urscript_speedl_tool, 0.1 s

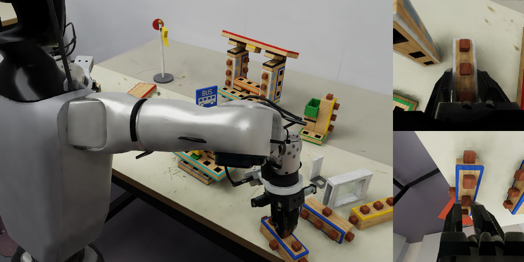R 157 496 428, 13 97 -21, 87 -1 48, 13. L -324 518 985, 2 71 71, 100 2 -6, 31. Camera 541, 0 55 83, 100 0 0

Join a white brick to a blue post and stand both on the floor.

speedl(in_tool([0.116, 0.044, -0.169, -0.22, 0.58, -0.10]), a=5) # right
rq_move(255) # right
speedl(in_tool([0.070, 0.093, -0.159, -0.51, 0.58, 0.85]), a=5) # left
rq_move(255) # left
